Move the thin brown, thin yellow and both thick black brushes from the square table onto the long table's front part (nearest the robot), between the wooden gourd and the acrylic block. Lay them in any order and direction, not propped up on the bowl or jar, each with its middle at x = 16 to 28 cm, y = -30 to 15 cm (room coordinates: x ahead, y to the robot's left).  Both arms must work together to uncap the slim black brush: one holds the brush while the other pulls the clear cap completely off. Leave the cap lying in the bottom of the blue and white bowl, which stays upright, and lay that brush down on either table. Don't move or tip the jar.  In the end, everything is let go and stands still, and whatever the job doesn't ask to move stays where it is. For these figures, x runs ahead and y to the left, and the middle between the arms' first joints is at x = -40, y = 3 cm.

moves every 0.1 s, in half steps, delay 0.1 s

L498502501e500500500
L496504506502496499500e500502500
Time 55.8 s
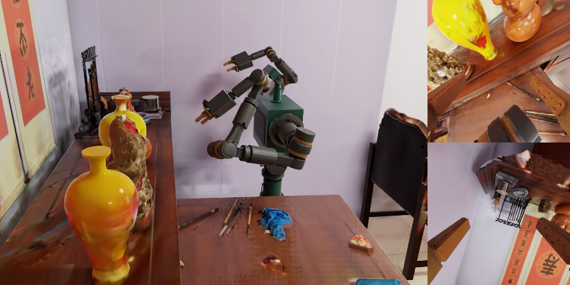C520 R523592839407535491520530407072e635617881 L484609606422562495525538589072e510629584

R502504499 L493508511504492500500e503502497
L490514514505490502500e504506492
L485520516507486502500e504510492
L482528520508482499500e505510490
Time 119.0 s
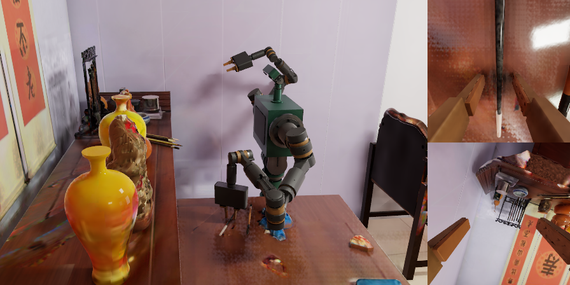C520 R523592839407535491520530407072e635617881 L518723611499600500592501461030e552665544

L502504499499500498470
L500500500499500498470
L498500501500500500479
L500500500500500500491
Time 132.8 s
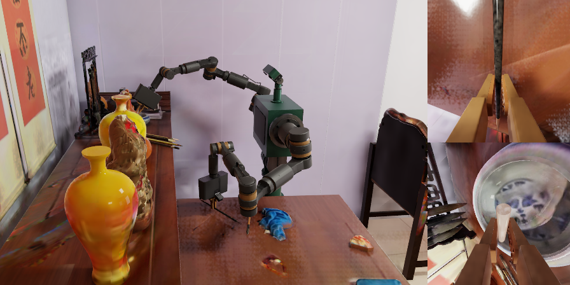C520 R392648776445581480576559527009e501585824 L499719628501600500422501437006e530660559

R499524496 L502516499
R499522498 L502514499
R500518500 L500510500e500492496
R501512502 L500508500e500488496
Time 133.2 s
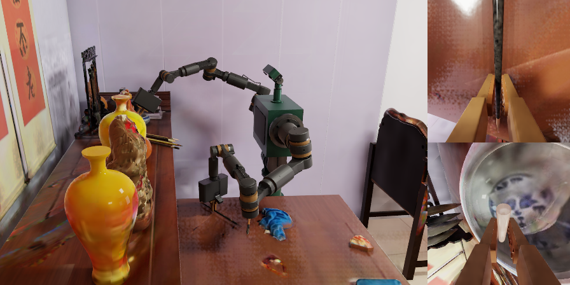C520 R392652776445581480576559527009e500586824 L499722628501600500422501437006e530660559

R500508500 L499504498
R500504500500500500514 L500502500500500500517
R500502500500500500510 L500500500500500500517
R500500500500500500506 L500500500500500500513
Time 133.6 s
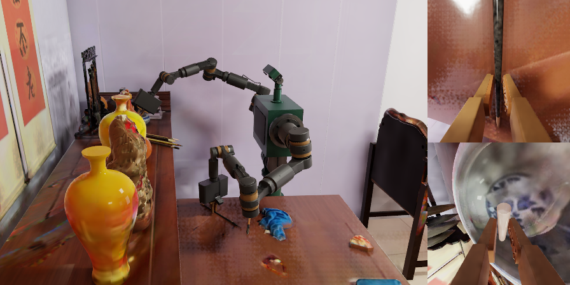C520 R392653776445581480576559527019e500587825 L499723628501600500422501437021e530660558

hold
hold
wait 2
R504484500 L500484500
R509468501 L500468500
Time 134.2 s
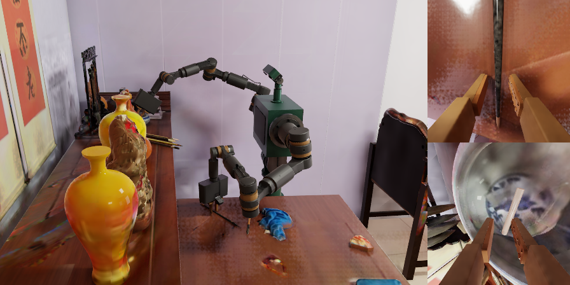C520 R392653776445581481577558527018e501585825 L500722628501600500422501437023e530658558

R520444501 L497448499
R531430503 L497436499
R550424503 L496432501
R565426504 L496434501
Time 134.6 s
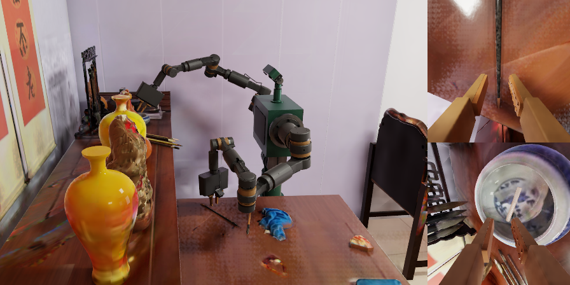C520 R399639777445581481576559528018e506579827 L500710628501600500422501438023e528653559

R557444505 L496448501
R545462507 L498462501
R525482504 L500482500
R506494500 L498494501
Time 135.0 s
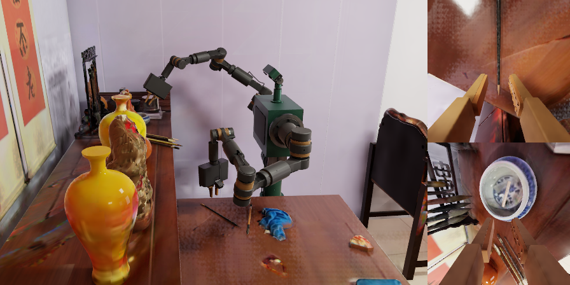C520 R408630778444581481576559528018e514572831 L500702628501600500422501438023e527648559

hold
hold
hold
hold
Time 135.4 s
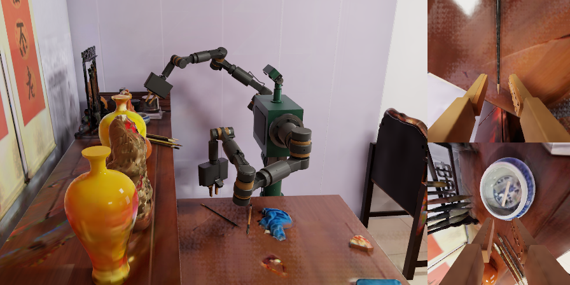C520 R408630778444581481576559528018e515572831 L499702628501600500422501438023e527648559

hold
hold
hold
hold
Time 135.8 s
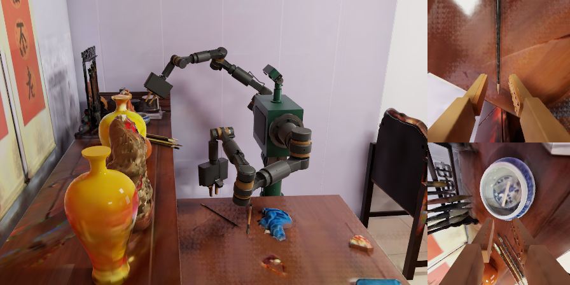C520 R408630778444581481576559528018e515572831 L499702628501600500422501438023e527648559

hold
hold
hold
hold
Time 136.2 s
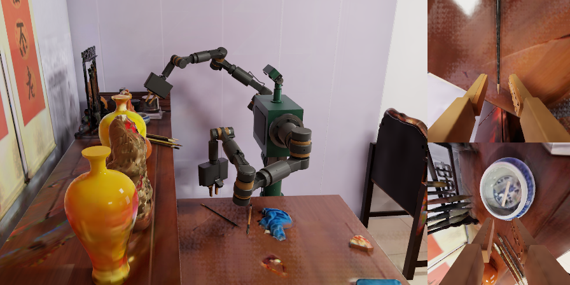C520 R408630778444581481576559528018e515572831 L499702628501600500422501438023e527648559

done
